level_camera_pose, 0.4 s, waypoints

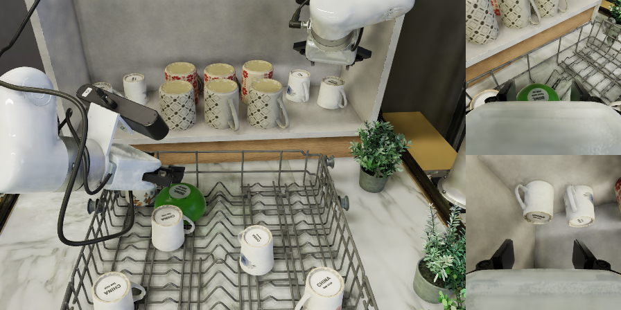R 227 367 859, 23 65 72, -96 1 29, 70. L -120 457 579, 53 54 66, 80 -4 -60, 71. Camera 601, 1 59 80, 100 -1 0
R557592465523565572404501529070 L470614395553554566580496440071

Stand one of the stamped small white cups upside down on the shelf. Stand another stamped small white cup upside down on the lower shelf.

R557592465523565572404501529071 L464623375567558547557500418071
